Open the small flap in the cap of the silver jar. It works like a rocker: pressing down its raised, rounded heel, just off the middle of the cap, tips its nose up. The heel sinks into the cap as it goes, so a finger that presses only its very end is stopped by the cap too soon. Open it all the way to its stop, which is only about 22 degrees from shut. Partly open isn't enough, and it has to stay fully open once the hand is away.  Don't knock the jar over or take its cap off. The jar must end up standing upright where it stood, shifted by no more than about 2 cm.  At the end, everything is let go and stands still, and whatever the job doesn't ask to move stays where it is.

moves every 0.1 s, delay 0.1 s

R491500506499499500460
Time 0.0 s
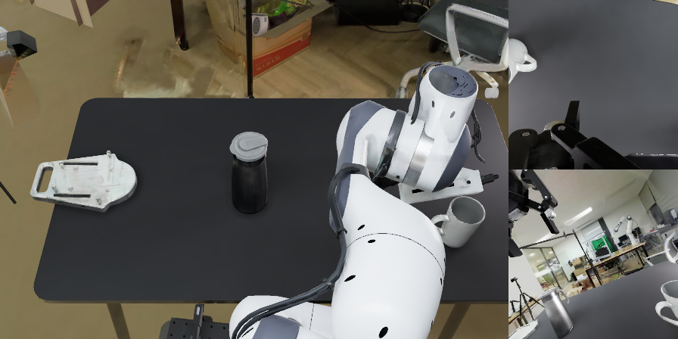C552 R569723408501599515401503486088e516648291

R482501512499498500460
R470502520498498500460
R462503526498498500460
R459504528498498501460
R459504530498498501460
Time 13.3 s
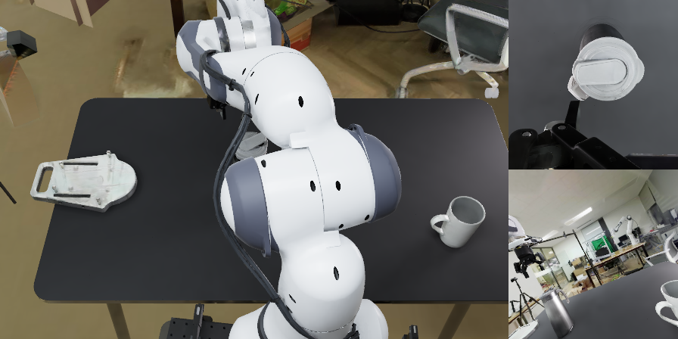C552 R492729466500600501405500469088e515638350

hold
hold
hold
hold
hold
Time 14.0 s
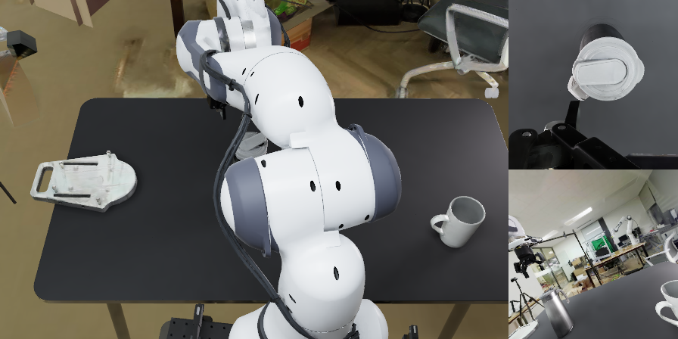C552 R492729466500600501405500469088e515638350

done
